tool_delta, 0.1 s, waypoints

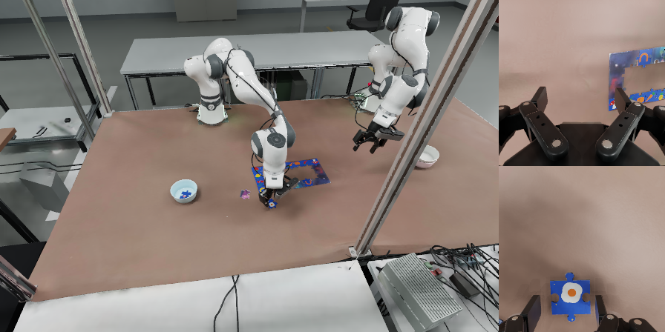R 97 967 812, -1 100 1, -73 0 -69, 59. L 513 815 976, -25 97 -3, -96 -25 -13, 84. Camera 987, 0 68 73, 100 0 0

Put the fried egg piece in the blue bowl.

R503500508500501500499 L500501500500500499499
